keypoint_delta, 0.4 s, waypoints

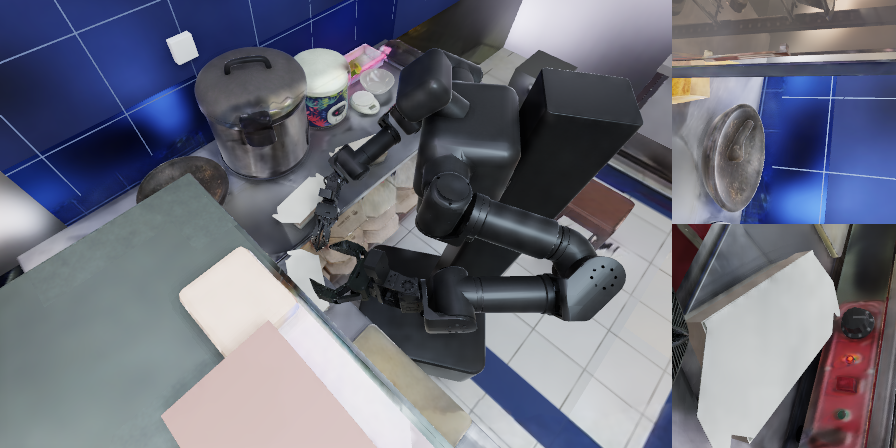R -70 1136 613, -25 47 -84, -96 0 29, 0. L -58 800 397, -85 24 46, 47 -3 88, 95. Camera 1194, 0 84 53, 100 0 0

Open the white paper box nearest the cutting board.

R495509482501500500501500500
